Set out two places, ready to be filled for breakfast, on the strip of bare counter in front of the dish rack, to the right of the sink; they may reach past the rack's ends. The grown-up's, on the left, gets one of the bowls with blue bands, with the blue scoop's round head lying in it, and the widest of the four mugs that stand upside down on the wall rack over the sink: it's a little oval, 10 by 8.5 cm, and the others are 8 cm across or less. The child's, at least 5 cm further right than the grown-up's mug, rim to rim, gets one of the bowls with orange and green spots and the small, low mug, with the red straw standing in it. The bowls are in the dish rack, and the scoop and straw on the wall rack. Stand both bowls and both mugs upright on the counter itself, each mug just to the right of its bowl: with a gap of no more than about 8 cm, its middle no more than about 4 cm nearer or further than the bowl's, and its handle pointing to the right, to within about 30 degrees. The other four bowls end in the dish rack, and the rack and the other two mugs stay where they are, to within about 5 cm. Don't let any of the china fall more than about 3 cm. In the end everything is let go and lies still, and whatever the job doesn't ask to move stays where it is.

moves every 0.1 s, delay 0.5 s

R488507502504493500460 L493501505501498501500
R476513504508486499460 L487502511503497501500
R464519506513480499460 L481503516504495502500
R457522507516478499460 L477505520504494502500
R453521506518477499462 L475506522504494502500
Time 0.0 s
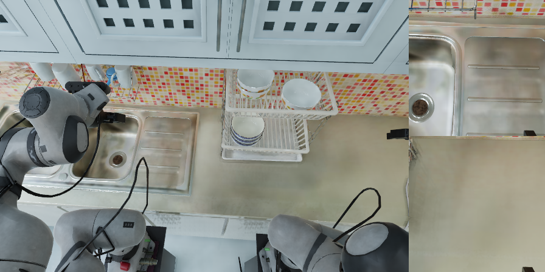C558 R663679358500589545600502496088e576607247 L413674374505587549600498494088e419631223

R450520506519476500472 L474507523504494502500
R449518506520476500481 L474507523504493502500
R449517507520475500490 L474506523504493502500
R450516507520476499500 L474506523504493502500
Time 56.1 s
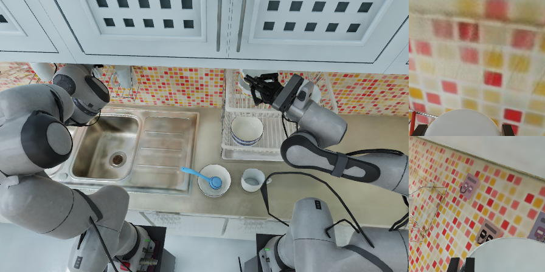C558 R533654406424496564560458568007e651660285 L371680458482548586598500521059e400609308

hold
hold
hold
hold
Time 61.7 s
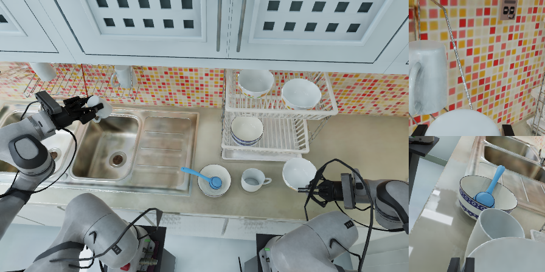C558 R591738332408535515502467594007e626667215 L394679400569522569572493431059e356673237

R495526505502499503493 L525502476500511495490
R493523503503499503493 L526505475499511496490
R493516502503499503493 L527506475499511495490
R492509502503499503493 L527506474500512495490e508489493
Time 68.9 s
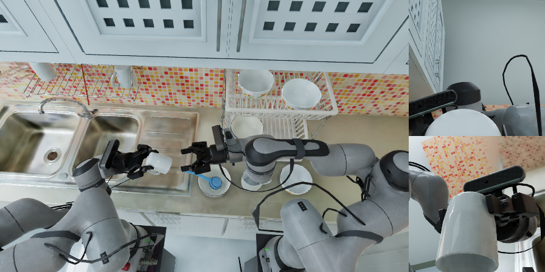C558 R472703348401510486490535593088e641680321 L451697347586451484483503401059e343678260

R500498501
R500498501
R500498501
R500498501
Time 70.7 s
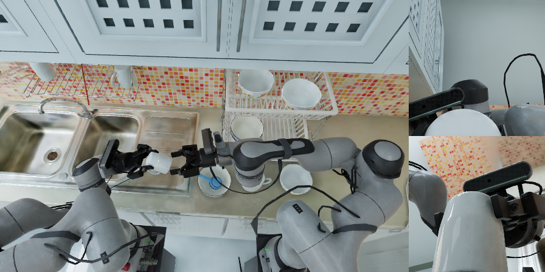C558 R461704345401510487491536593088e632682332 L451696346586451484483503401059e343678260

R488505500
R491505501
R494504501
R496504502
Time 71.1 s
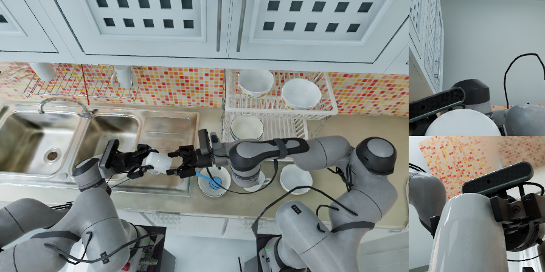C558 R458704345401509487491537593088e629684335 L451696346586451484484503401059e343678260

R497504502
R497504501502500501460
R497503501501500501460
R497502500501500501460
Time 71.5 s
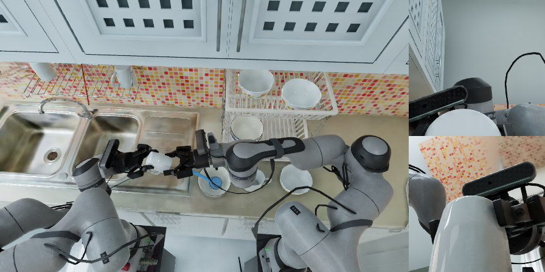C558 R456704345401509487491537592088e627685337 L451696347586451484484503401059e343678260

R497501500501500501460
R498499499501500501460
R499499498500499500460
R499498498500499500460
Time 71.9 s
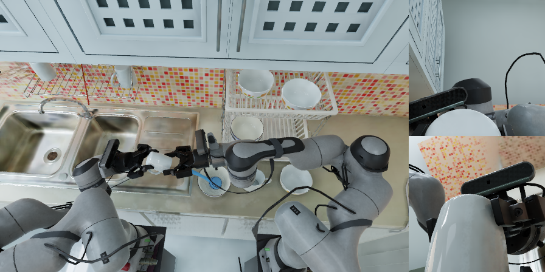C558 R456705345401509487491536593081e626685337 L451696347586451484484503401059e343678260

R499498498500499500460
R499498498
R499498498
R499498498
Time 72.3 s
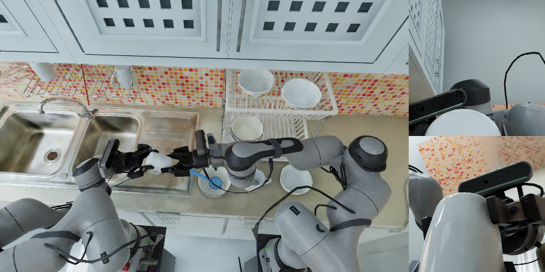C558 R455705346401508488491536593064e626687337 L451696347586452484483503401059e343678260

R499498498
R499498498
R499498498
R499498498
R499498498
R499498498
R499498498 L500500499500500500530
R499498498 L500500499500500500530
R499498498 L500500499500500500530
L500501500500499500522
R508503502 L487506502500499500513
R516507502 L474511504500499500505
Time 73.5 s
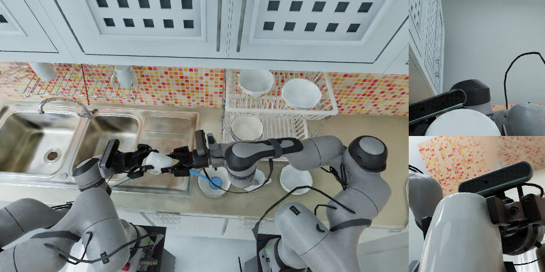C558 R455705346401508488491536593064e626687337 L451696347586452484483503401059e343678260

R522511501 L461515506
R527513499 L452517504
R538508498501500493490 L454513506496502500500
R547501498503499485490 L460508507492502501500
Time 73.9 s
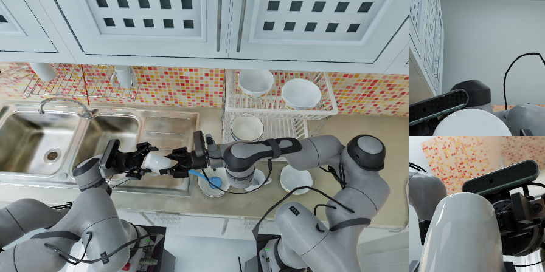C558 R454705344401508486490535593064e625687338 L451696346586451484483503401086e343679260

R554498498504498477490 L466503508488503501500
R559502497504498469490 L468500509486503501500
R562511495504498463490 L468497510485503500500
R562520494503498460490 L467497510485502500500
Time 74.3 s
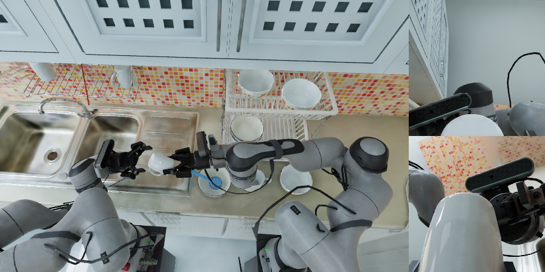C558 R457709346401509487491536593064e628686335 L444700349586451486485502401089e343679260

R561525495502499459490 L467497509484502501500
R561526497501501460490 L467497509484502501500
R559524500501502462490 L467496508484502502500
R558520502501502464490 L467496508485502502500
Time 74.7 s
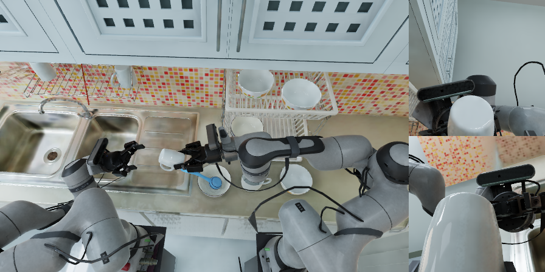C558 R469701348403519486493533594064e636669323 L436702353587451490484491402089e344679259

R557515505502502465490 L467495508486502502500e505472500
R556510507502502467490 L467494507486502503500e505472499
R555506508502502468490 L467492507487501503500
R555503508501503468490e468470457 L467491506487500503500
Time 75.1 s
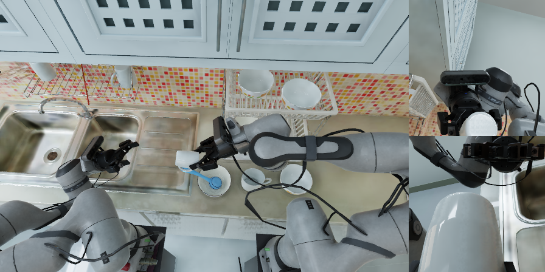C558 R485701347415550485500530595064e637639299 L429702358587450497483476404089e344676259

R554501507501503469490e467473464 L467490505487500503460
R553500507501503469490 L467491504487500503460
R552500507502502469490 L467490504488500504460
R552500506502502469490 L468490504488500504461
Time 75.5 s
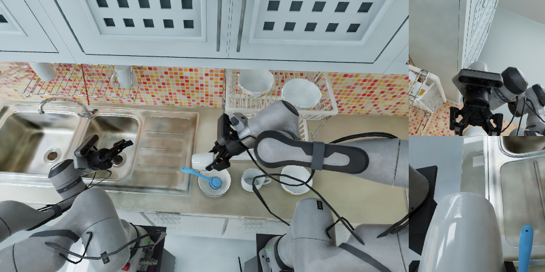C558 R501703347435575486508524597064e630625280 L422703361587452503483463409089e344672259

R551499506502502470490 L468490503489500505470
R551498505501502470490 L468490502489500505479
R551497505501502470490 L468489502489499505488e511469498
R550497504502502470490 L468489502489499505500e511470498
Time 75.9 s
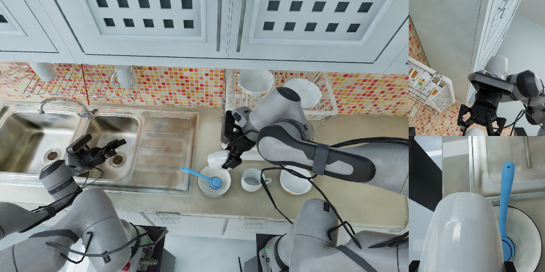C558 R516702348459591489514518597064e623620269 L414702364588454510484451414072e346668257

R550497504502502471490 L468488501489499505500
R549498503502502472490 L468488502489499504500
R549502502501502474490e470485493 L468488502489498504500
R549505502501502476490e472487492 L469488503489498504500
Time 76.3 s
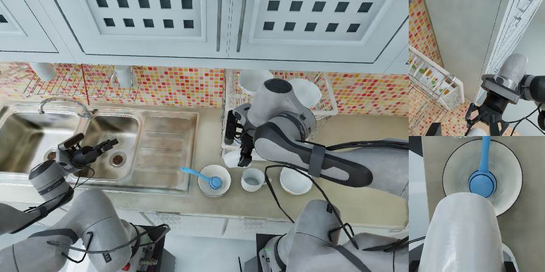C558 R532701350487599492517510598064e617616265 L407702367589458516487442420038e347663256

R549511501500501479490 L469488503489498505500
R549515499500501481490 L470488504489497505500
R548521496499500484490 L470489505488497504500
R547524494498499487490 L471489507488496504500e513471503
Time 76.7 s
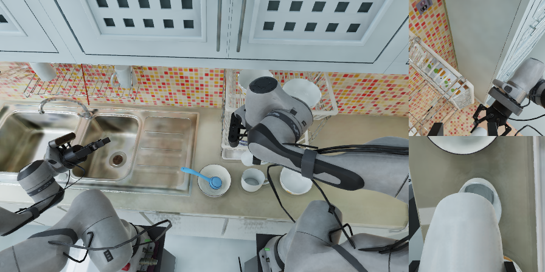C558 R547700351515599495517502598064e612613263 L399701369590463522491433426037e349659255

R546527493497498489490 L472490509487495504500e513472503
R545529492497498492490 L472490512487494504500
R543532493497497494490 L472492514486492503500
R541534493497497496490 L473493516486492503500
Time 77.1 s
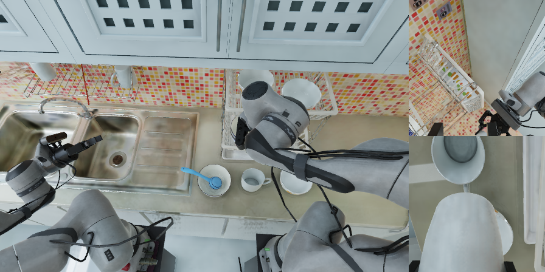C558 R561701353534594498518496598064e607611261 L391699371590468529496426433037e351654254

R539535493497497498490 L475494517486491503500
R539536492497497499490 L476494519486491503500
R538536492497497499490 L478495520485490503500
R538536492498497499490 L479495520485490502500
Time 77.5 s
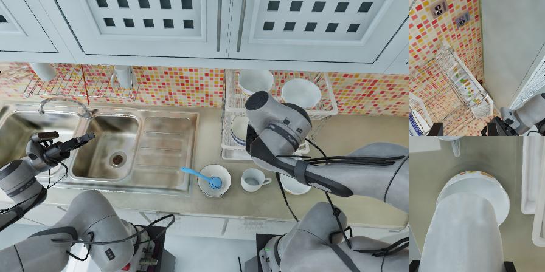C558 R574707353546589498516494599064e606611259 L384698374589473536500419441037e354650254

R538536492498497499490 L481496519485489502500
R538536492497497499490 L484497519486489501500
R538536492497497499490 L486498519486489501500e520470506
R538536492497497499490 L488499519486489501500
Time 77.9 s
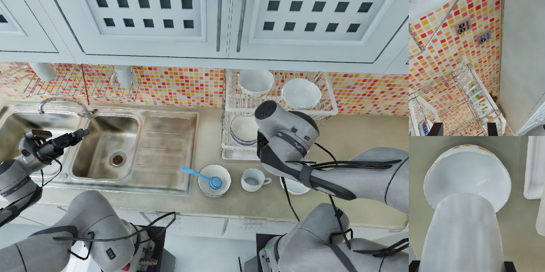C558 R587715354550586498513495599064e606611258 L378697379586479546504413451037e356645254

R538536492497497498490 L489499519486489501500
R538536492496498498490e480489511 L489499519486488500500
R538536492496498498490e478487516 L489500519486488500500
R539536492496498498490 L489501519486488500500
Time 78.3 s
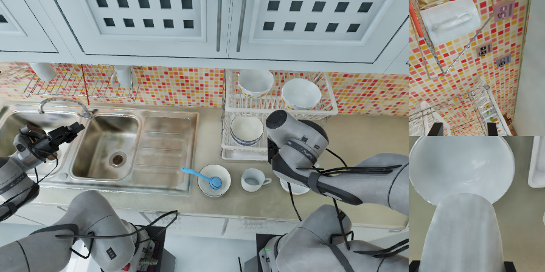C558 R599723354553585500509495599064e606612256 L372696385581484557508408463037e359640255

R541536492496498498490 L490502519486488500500
R541536491496498498490 L489502519486489501500
R538535491496499498490 L490502517486489501500
R535531491496500498490 L491502515487490501500
